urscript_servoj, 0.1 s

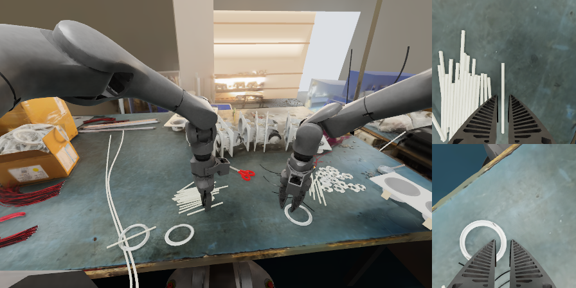R joints 27 -44 -145 -91 1 20 48, 238 -266 20, 0 0 -100, 51 86 0, 29. L joints -21 9 133 -79 -98 54 -16, 244 60 20, -1 -1 -100, -92 -40 1, 21. Base. Camera -236 23 587, 86 -1 -50, -1 -100 0
servoj([0.4718, -0.7603, -2.5349, -1.5883, 0.0262, 0.3561, 0.8383]) # right
rq_move(193) # right
servoj([-0.3674, 0.1593, 2.3127, -1.3760, -1.7051, 0.9455, -0.2851]) # left
rq_move(210) # left
set_base([0.000, 0.000, 0.0000])

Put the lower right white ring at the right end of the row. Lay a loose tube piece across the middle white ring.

servoj([0.4642, -0.7572, -2.5349, -1.5790, 0.0200, 0.3626, 0.8318]) # right
rq_move(201) # right
servoj([-0.3589, 0.1469, 2.3167, -1.3582, -1.6923, 0.9448, -0.2984]) # left
rq_move(219) # left
set_base([0.000, 0.000, -0.0002])
